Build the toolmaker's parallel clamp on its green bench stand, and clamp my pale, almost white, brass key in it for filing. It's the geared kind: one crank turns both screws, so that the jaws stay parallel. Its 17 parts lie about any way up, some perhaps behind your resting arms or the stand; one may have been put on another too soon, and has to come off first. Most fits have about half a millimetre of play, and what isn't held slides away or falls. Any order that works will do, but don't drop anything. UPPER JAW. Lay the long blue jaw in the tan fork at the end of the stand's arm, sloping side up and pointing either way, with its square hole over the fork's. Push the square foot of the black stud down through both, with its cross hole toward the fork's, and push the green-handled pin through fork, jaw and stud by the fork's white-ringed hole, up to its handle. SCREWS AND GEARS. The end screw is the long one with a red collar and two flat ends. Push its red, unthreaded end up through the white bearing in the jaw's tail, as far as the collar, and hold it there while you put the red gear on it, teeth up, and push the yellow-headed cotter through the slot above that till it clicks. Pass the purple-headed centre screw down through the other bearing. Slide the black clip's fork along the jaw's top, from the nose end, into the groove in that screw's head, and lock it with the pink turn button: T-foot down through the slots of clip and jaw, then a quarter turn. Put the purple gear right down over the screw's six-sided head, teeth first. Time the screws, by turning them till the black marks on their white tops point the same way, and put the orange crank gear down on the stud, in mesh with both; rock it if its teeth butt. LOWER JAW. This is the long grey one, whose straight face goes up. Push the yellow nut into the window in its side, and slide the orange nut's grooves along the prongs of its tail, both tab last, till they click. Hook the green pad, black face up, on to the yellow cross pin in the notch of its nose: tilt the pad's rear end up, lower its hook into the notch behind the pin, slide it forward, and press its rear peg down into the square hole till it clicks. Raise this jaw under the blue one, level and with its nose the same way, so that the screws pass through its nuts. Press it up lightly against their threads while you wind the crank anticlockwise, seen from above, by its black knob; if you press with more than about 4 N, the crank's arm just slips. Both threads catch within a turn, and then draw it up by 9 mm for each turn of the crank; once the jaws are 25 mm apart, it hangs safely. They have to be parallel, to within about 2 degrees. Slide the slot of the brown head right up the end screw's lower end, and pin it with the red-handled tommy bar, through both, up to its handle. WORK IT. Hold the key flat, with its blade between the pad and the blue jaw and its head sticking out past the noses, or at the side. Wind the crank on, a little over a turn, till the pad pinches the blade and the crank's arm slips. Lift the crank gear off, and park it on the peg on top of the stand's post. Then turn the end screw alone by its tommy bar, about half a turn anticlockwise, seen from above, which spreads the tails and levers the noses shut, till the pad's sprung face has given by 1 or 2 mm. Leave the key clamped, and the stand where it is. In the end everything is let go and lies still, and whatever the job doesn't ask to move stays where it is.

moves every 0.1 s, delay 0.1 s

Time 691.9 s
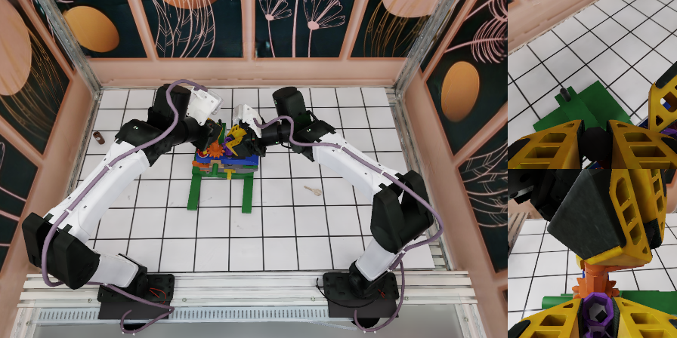C560 R488675369406534504504500600020 L481674381548564560577501437016

R497504494 L503500500
R499505500 L503500500
R501506505501501498490 L503500501
R502507507501499497490
R504508508501497497490
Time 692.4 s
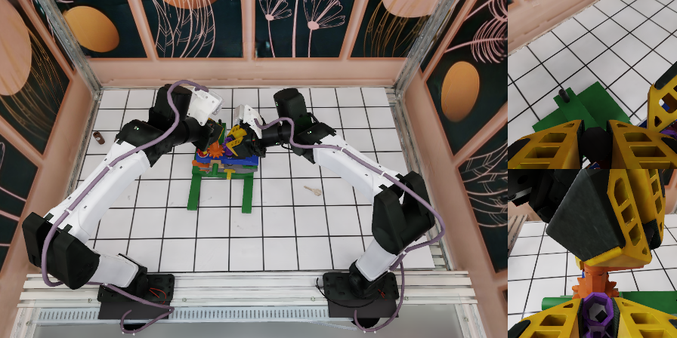C560 R488675369406532505506500600020 L482674381548564560577501437016

R503509505500496497490
R502510501499496496490
R499510496499498496490
R497510494498499497490
R498510494498500497490
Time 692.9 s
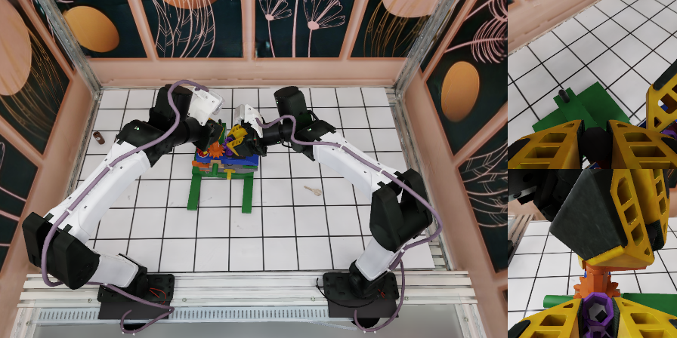C560 R488675369405532501501500600020 L482674381548564560578500437016

R497510494498503497490
R496510495499505497490
R497510498499506497490
R498511500499505496490
R499511502500504496490
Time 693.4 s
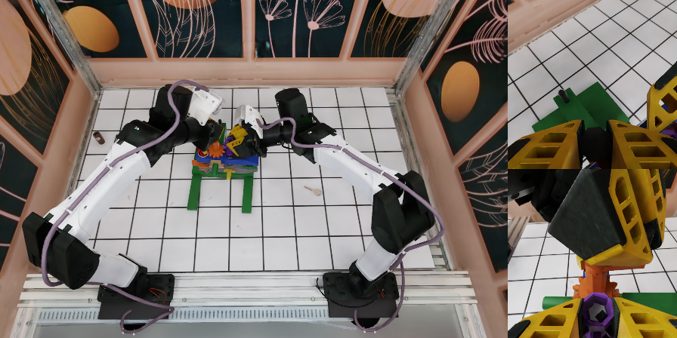C560 R488675369405531504504500600020 L482674381548564560578500437016

R500511503500504496490
R500512502500502496490
R500513501500500496490
R500513501500500496490
R500513501499501496490
R500513502500501495490
R500513502500501495490
R500513501499501496490
R500513501499501496490
R500512501499501496490
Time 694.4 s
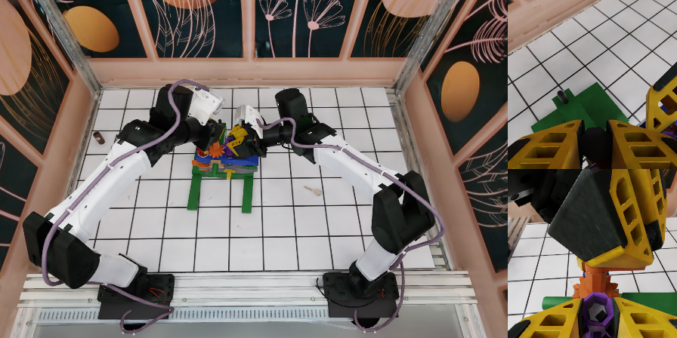C560 R488675369405531504504500600020 L482674382549564560578500437016

R500513501499501496490
R500513501499501496490
R500513501499501496490
R500509500498501492490
R499505500496502489490
R499505500496502489490
R501505500497502491490
